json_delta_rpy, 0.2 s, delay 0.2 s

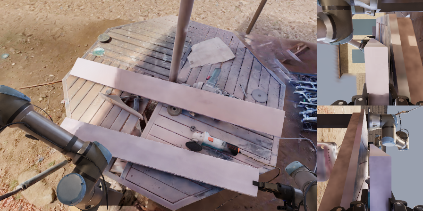R 381 -439 35, -16 99 0, -2 0 100, 28. L 210 644 30, 16 -99 0, 2 0 -100, 28. Camera 92 -41 1010, 45 21 -87, 41 -91 0

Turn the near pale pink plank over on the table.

{"right": {"position": {"x": -8.7, "y": 0.9, "z": 12.7}, "rotation": {"roll": 1.9, "pitch": -15.1, "yaw": -0.9}, "grip": 0.10}, "left": {"position": {"x": 7.4, "y": 3.2, "z": 13.9}, "rotation": {"roll": 2.2, "pitch": -15.1, "yaw": -1.1}, "grip": 0.10}}
